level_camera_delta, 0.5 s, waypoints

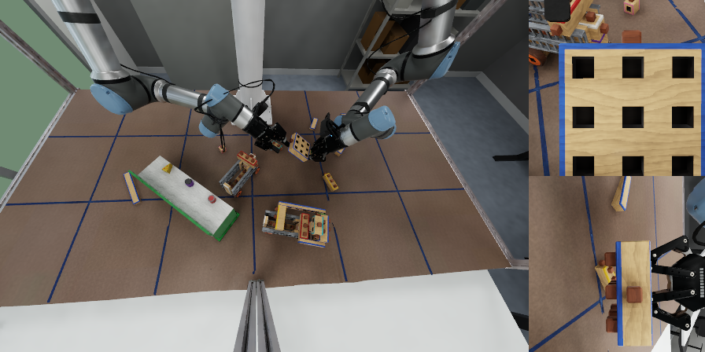R 99 544 380, 80 55 -26, 55 -83 -6, 58. L 233 629 401, -54 84 6, 25 10 96, 31. Camera 809, 4 91 42, 100 -5 0

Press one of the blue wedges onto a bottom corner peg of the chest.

R525516548499500499501 L500500500500500500469
